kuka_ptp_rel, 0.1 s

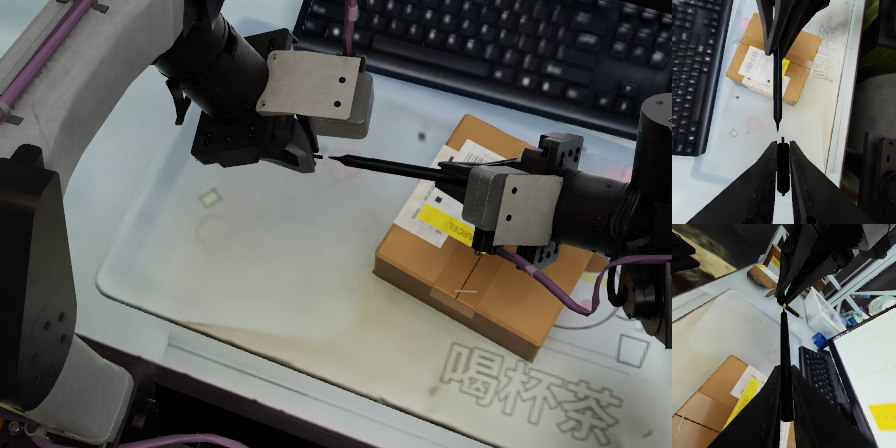R joints 22 96 39 24 -57 -70, 288 42 136, 10 95 -29, 77 11 63, 9. L joints 3 84 65 -68 30 82, 259 161 155, 7 -50 -87, -98 -18 2, 13. Camera -107 -2 881, 40 15 -91, 34 -94 0

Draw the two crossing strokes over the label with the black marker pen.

R: PTP_REL {A1 0.01, A2 0.00, A3 -0.01, A4 0.11, A5 0.01, A6 0.05}
R: GRIP(0.0)
L: PTP_REL {A1 -0.14, A2 0.03, A3 -0.01, A4 0.25, A5 -0.05, A6 0.07}
L: GRIP(0.0)
